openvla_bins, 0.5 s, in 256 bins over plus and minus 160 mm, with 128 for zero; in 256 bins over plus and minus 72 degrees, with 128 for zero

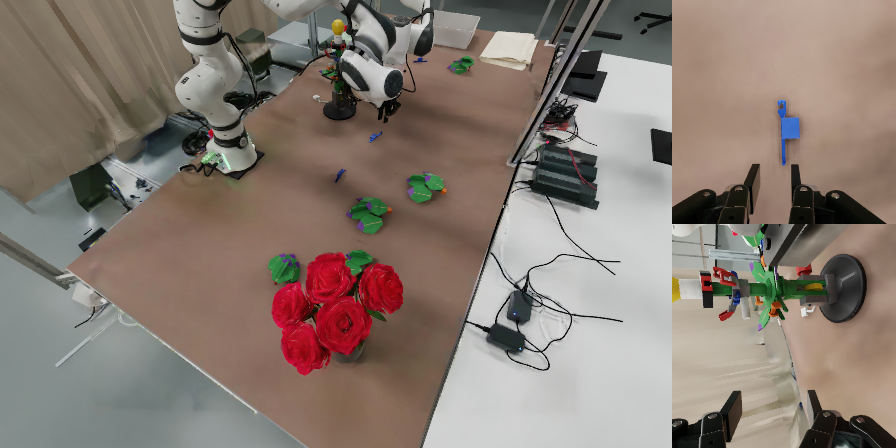R 9 -507 1122, -42 -37 83, 21 85 48, 59. L 198 -446 1298, -7 69 72, -65 -58 49, 28. Camera 866, -3 -60 -80

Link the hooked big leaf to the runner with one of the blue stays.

128 128 128 128 128 128 173 128 128 128 128 128 128 82
